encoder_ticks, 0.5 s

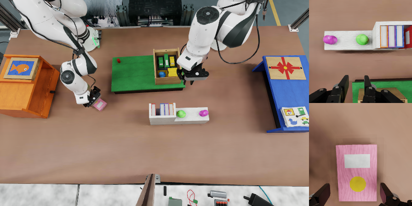R joints 2 19 11 -136 -6 154 -36, 487 -401 27, 0 1 -100, 82 -57 -1, 89. L joints -2 2 -35 -110 8 119 -42, 499 190 333, 17 0 -99, 1 -100 1, 31. Camera 853 32 1049, -32 -1 -95, 0 100 -1
2074,2262,2170,499,1981,3805,1637,89,2022,2069,1654,799,2138,3399,1573,31

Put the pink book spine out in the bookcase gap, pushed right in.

2082,2300,2160,518,1967,3823,1649,89,2022,2069,1654,799,2138,3399,1573,31
